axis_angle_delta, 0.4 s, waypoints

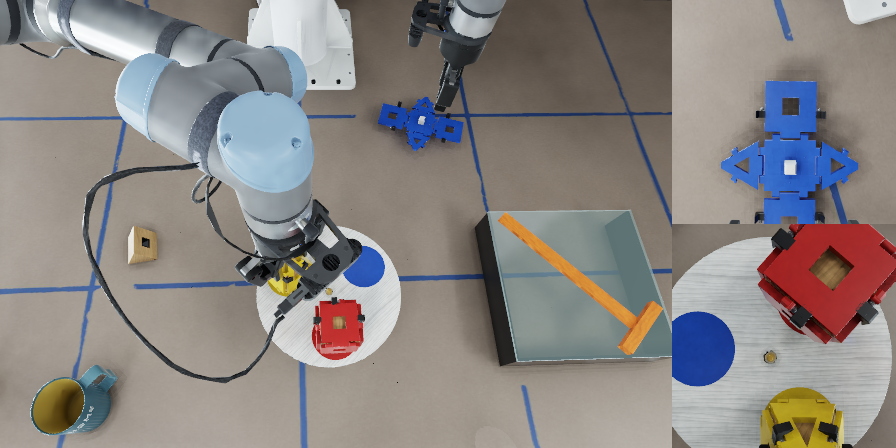R 632 -23 216, 0 0 -100, 66 -75 0, 51. L 254 290 134, 0 0 -100, -95 31 0, 74. Camera 846 8 819, -41 7 -91, 5 100 5

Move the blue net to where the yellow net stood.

right position: 0.1 -0.1 4.7; rotation: -0.75 -0.16 -0.64 0.1; gripper: 6.8
left position: -0.8 -2.1 -7.9; rotation: 0.02 -0.27 -0.96 0.2; gripper: 4.2
